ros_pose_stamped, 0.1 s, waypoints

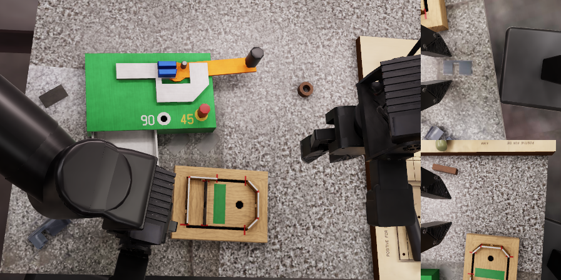R 395 -184 127, 0 0 -100, -34 94 0, 33. L 211 44 13, -1 0 -100, -12 99 0, 34. Camera 142 55 866, 28 -9 -96, 30 -94 18
right_pose: {position: {x: 0.3954, y: -0.1844, z: 0.1272}, orientation: {x: 0.174, y: -0.985, z: 0.001, w: 0.001}}
right_gripper: {position: 0.0333}
left_pose: {position: {x: 0.2113, y: 0.0444, z: 0.0127}, orientation: {x: 0.061, y: -0.998, z: 0.000, w: 0.004}}
left_gripper: {position: 0.0341}

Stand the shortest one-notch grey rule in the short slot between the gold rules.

right_pose: {position: {x: 0.3955, y: -0.1846, z: 0.1270}, orientation: {x: 0.175, y: -0.984, z: -0.003, w: 0.001}}
right_gripper: {position: 0.0348}
left_pose: {position: {x: 0.2111, y: 0.0450, z: 0.0120}, orientation: {x: 0.061, y: -0.998, z: 0.000, w: 0.005}}
left_gripper: {position: 0.0132}
